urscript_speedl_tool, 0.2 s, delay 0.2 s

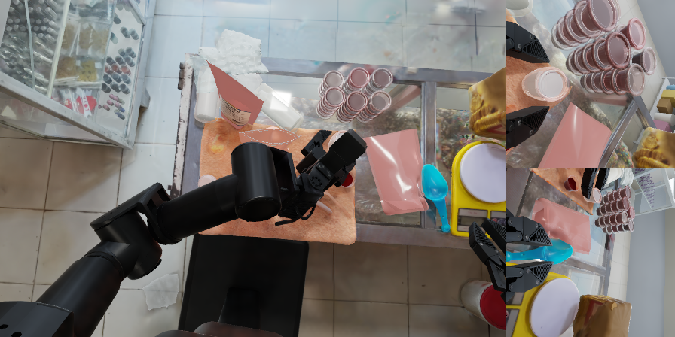R 458 636 -37, -19 59 79, 97 1 22, 22. L 204 741 154, 48 70 52, 71 3 -70, 62. Camera 773, 0 99 13, 100 0 0

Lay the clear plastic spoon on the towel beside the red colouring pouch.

speedl(in_tool([0.000, 0.000, 0.000, 0.00, 0.00, 0.00]), a=5) # right
rq_move(200) # right
speedl(in_tool([-0.039, 0.010, -0.199, 0.06, 0.15, -0.07]), a=5) # left
rq_move(101) # left
